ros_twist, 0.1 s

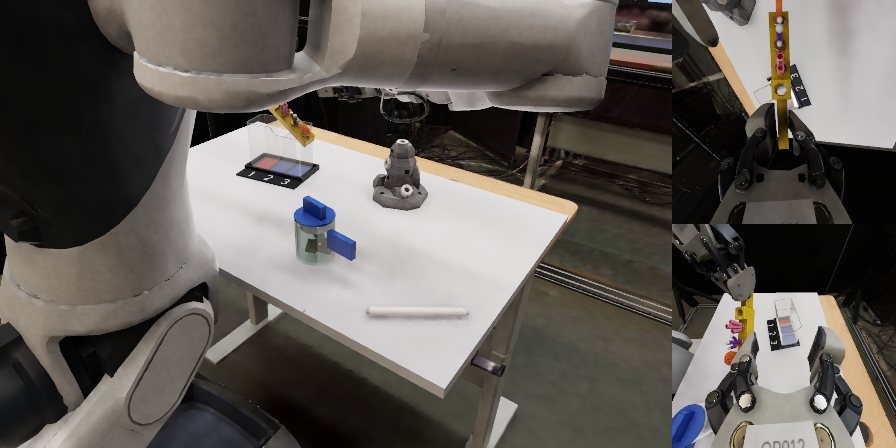R 473 25 213, 4 96 -26, 100 -4 1, 71. L 396 124 206, 31 -19 -93, -90 27 -35, 14. Camera -253 -539 490, 67 52 -53, 61 -79 0

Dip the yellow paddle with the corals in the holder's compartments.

right_twist: {linear: {x: 0.000, y: 0.000, z: 0.000}, angular: {x: 0.00, y: 0.00, z: 0.00}}
right_gripper: {position: 0.072}
left_twist: {linear: {x: -0.057, y: -0.015, z: -0.130}, angular: {x: -0.49, y: 0.33, z: 0.42}}
left_gripper: {position: 0.000}
